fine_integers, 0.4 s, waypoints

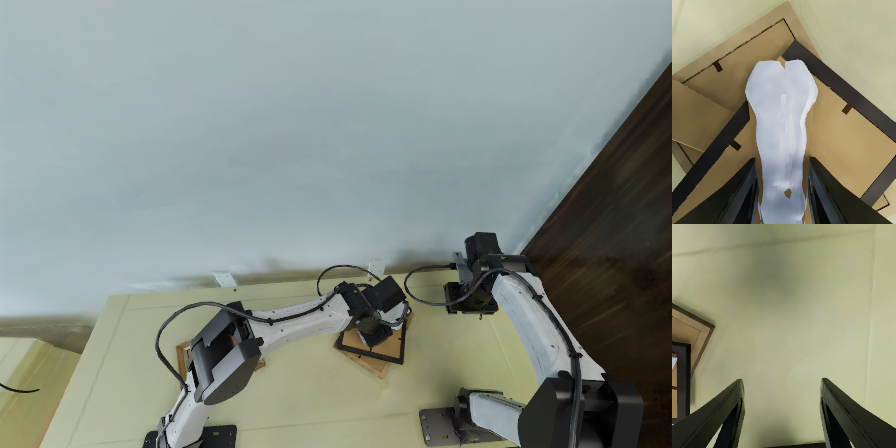R 231 -339 117, 17 -2 -99, -9 -100 1, 54. L 218 -137 47, 15 -30 -94, -91 -40 -2, 38. Camera -70 -22 822, 64 -3 -77, -7 -100 -1
23125,-33869,11681,31112,-1363,2648,5427,21805,-13668,4658,24558,-16076,4461,3765

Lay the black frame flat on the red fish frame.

23135,-33870,11694,31111,-1363,2653,5550,22499,-15090,14669,24008,-15988,5293,0
